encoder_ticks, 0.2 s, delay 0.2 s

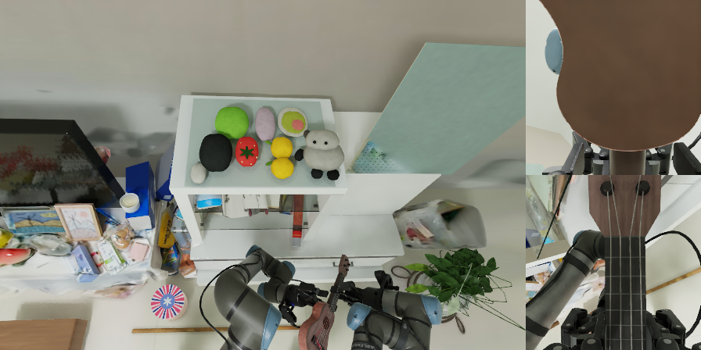R joints -116 -67 -129 -79 136 9, 294 -353 685, 28 66 -70, -50 -53 -69, 33. L joints -128 -153 -81 124 47 9, 266 -330 688, -24 -69 69, -51 -51 -69, 75. Camera 149 -2 1774, 50 -9 -86, -4 -100 8
731,1283,583,1151,3600,2147,33,596,306,1125,3458,2588,2147,75

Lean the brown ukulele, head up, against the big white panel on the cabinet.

731,1283,583,1151,3600,2147,0,584,350,893,3339,2680,2343,75
